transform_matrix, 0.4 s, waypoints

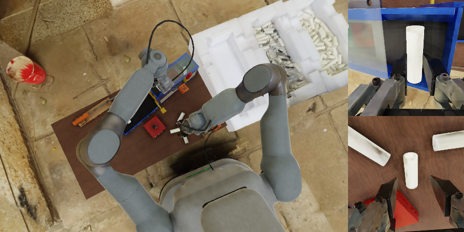R 300 22 216, 4 31 -95, -99 13 0, 43. L 540 32 411, 1 4 -100, -31 95 4, 19. Camera 275 58 1493, 8 -4 -100, -38 -92 0
right matrix: -0.127 -0.991 0.039 0.300 -0.940 0.132 0.314 0.022 -0.317 0.004 -0.949 0.216; gripper: 0.043
left matrix: -0.951 -0.310 0.007 0.540 -0.310 0.950 0.040 0.032 -0.019 0.036 -0.999 0.411; gripper: 0.019

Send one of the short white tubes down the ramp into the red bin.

right matrix: -0.128 -0.991 0.049 0.303 -0.941 0.137 0.308 0.030 -0.312 -0.006 -0.950 0.186; gripper: 0.000
left matrix: -0.952 -0.307 0.007 0.539 -0.306 0.951 0.048 0.032 -0.021 0.043 -0.999 0.400; gripper: 0.032
